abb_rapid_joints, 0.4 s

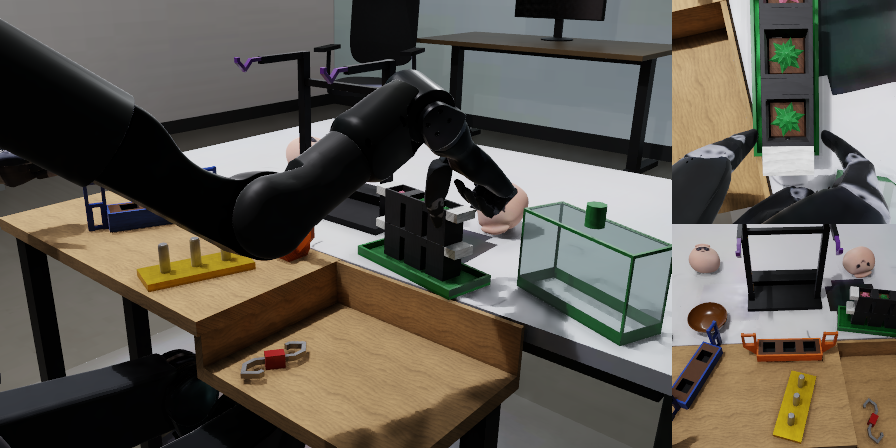R joints -51 -19 -11 28 -66 16 61, 595 -290 100, 6 33 -94, 98 -19 0, 49, tips -3 89 170, -5 155 186, -15 93 120, -33 96 122, -55 97 119. L joints 15 22 13 -21 -21 -13 -13, 320 254 167, 38 -91 14, 84 40 36, 90, tips -3 89 162, -3 198 157, 8 104 106, 27 105 107, 46 109 110. Camera -155 -801 418, 67 66 -34, 70 -72 -1
T_ROB_R: MoveAbsJ [-51.4,-18.8,-10.6,28.5,-66.2,15.8,60.8], vmax, fine, tool0;
T_ROB_R: g_MoveTo 49.4;
T_ROB_R: Set_thumb [-3.0,88.7,170.2];
T_ROB_R: Set_index [-5.1,154.8,185.9];
T_ROB_R: Set_middle [-15.5,92.8,119.7];
T_ROB_R: Set_ring [-33.3,95.6,122.1];
T_ROB_R: Set_little [-54.7,96.5,119.4];
T_ROB_L: MoveAbsJ [14.7,21.6,12.9,-21.2,-20.8,-12.9,-13.3], vmax, fine, tool0;
T_ROB_L: g_MoveTo 90.0;
T_ROB_L: Set_thumb [-2.8,88.9,161.6];
T_ROB_L: Set_index [-3.5,197.7,156.8];
T_ROB_L: Set_middle [8.4,103.8,106.2];
T_ROB_L: Set_ring [27.1,104.9,106.9];
T_ROB_L: Set_little [45.7,109.4,109.6];

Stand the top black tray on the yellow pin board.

T_ROB_R: MoveAbsJ [-51.4,-18.4,-10.6,28.4,-66.0,15.6,60.7], vmax, fine, tool0;
T_ROB_R: g_MoveTo 3.5;
T_ROB_R: Set_thumb [-3.1,92.0,169.2];
T_ROB_R: Set_index [-4.5,144.6,185.4];
